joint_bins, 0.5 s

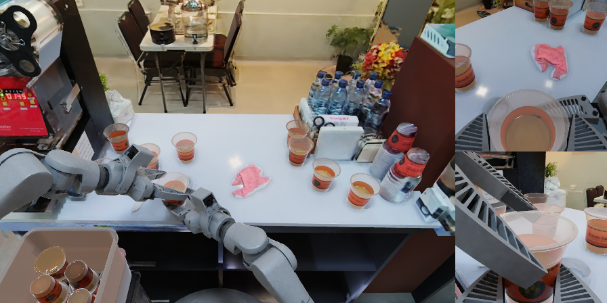R joints -74 -14 -31 -133 9 -50 8, 509 140 73, 68 67 -32, 70 -71 0, 66. L joints 54 74 3 -131 -79 64 -10, 510 140 131, 49 -54 -68, -75 -67 0, 103. Camera -41 -8 787, 73 -2 -68, -1 -100 2

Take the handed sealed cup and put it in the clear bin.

128 128 128 128 128 128 128 133 129 128 126 128 129 128 128 191
